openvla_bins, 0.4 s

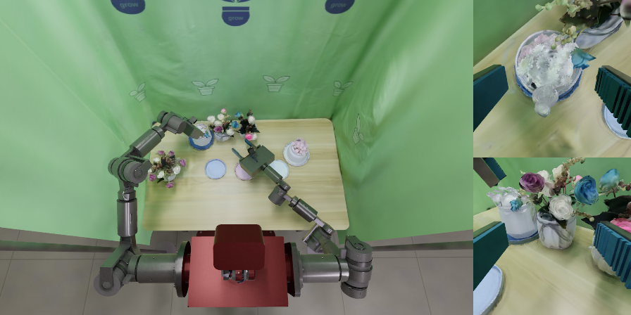R 20 -56 1220, -64 -60 49, 76 -57 30, 74. L -202 -138 1224, 25 4 97, 78 58 -23, 74. Camera 1246, 1 -37 -93

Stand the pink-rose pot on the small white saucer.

133 127 128 130 130 129 254 128 128 128 128 128 128 255
